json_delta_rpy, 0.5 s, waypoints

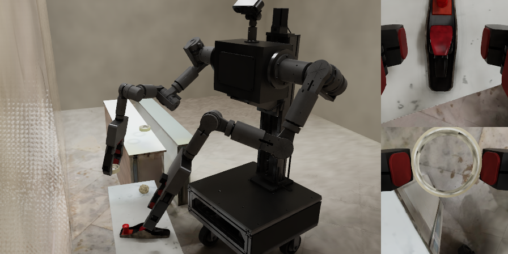R 636 -421 535, 17 -14 -98, -69 -72 -2, 65. L 686 118 575, 40 -29 -87, -62 -79 -2, 106. Base. Camera 1194 1134 1357, -53 -77 -34, -82 57 0

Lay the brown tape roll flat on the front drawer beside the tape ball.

{"right": {"position": {"x": 16.9, "y": 181.5, "z": 14.0}, "rotation": {"roll": -2.4, "pitch": -1.3, "yaw": 34.2}, "grip": 0.50}, "left": {"position": {"x": 0.0, "y": -0.1, "z": 0.0}}, "base": {"forward": 0.0, "left": 0.0, "turn_left": 0.2}}
